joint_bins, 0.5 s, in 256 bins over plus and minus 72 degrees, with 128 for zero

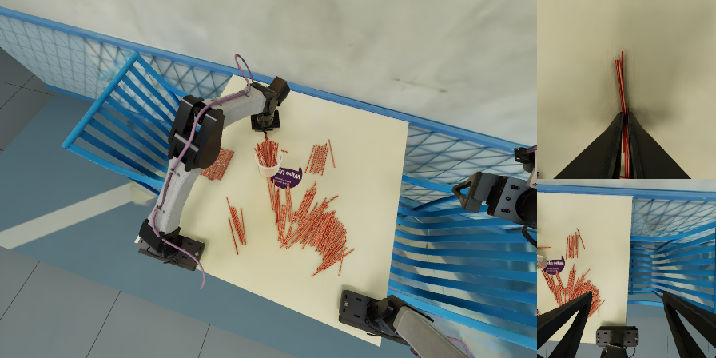R joints -12 75 91 -80 -5 -11, 275 -356 317, 46 -1 -89, 0 -100 1, 90. L joints -19 143 116 -49 -12 -40, 513 171 16, 28 12 -95, 39 -92 0, 7. Camera 40 12 699, 36 11 -93, 29 -96 0

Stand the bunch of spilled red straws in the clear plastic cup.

128 128 128 128 128 128 255 131 138 148 119 129 131 7
